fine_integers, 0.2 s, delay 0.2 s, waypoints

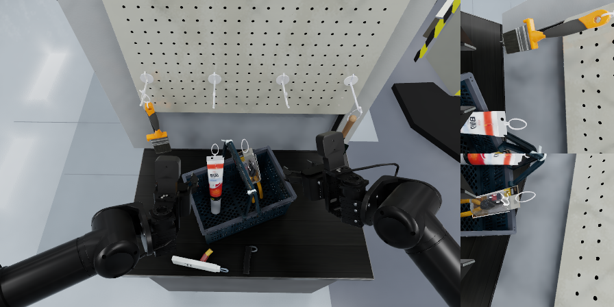R 524 -189 267, 70 29 -66, 38 -93 -1, 63. L 510 120 252, 82 -2 -57, -3 -100 -1, 62. Camera 155 -6 950, 52 -1 -86, -2 -100 0
52356,-18936,26670,-26642,-5183,-12114,6334,51027,11970,25203,27774,-500,14507,6186

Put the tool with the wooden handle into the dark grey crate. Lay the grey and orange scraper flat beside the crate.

52270,-23310,29483,-26672,-5197,-12188,6348,52263,13647,26064,26750,34,16724,6332
